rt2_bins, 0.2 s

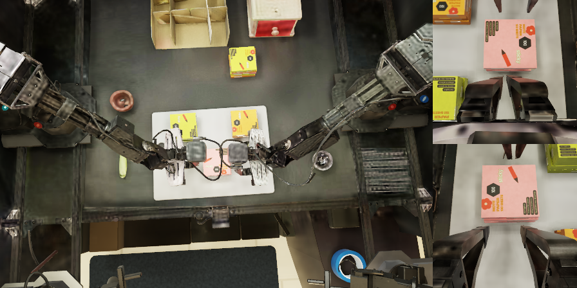R -178 -55 56, 0 57 -82, 100 1 1, 40. L -165 64 54, 2 -57 -82, -100 -2 0, 4. Camera -312 13 1002, 20 -1 -98, -5 -100 0

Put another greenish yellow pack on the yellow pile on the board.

0 134 125 135 128 128 128 78 132 125 138 126 129 128 241
